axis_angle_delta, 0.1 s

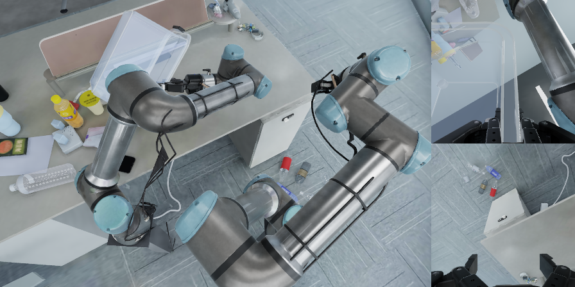R 372 -373 433, 48 -3 -88, 1 100 -3, 88. L 434 207 350, -32 90 28, -71 -43 56, 23. Camera -167 -43 1093, 45 3 -89, 6 -100 0

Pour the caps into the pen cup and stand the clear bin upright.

left position: -0.1 -1.3 -0.7; rotation: 0.99 0.03 0.16 3.1; gripper: 0.0
